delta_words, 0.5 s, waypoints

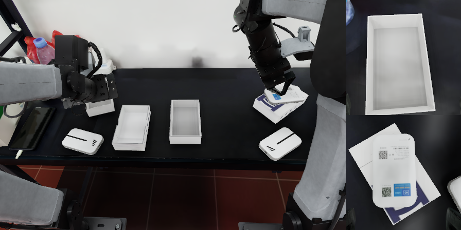R 263 401 456, 49 87 4, 7 1 -100, 85. L -248 434 463, -13 74 66, 97 -3 23, 97. Camera 519, -3 76 65, 100 4 0

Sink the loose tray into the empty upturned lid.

R right 13 down 15 away 1 tipnear 1 L left 4 up 2 away 5 tipaway 1 ccw 1 tipleft 1 open 1
